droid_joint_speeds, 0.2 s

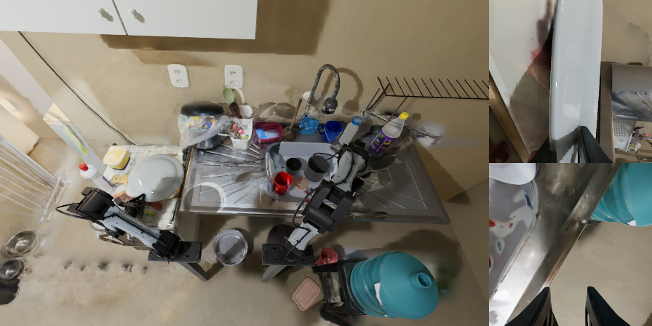R joints -34 96 82 -73 24 19, 216 -462 271, -19 -36 -91, -78 -51 37, 25. L joints 70 136 39 33 77 -27, 253 449 72, 95 -24 -20, 19 -5 98, 13. Camera -185 -38 1098, 54 0 -84, 3 -100 2

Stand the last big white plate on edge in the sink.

[-0.51, 0.01, 0.21, -0.04, -0.12, -0.21, 0.74, 0.01, -0.02, 0.00, -0.15, 0.04, 0.03, 1.00]
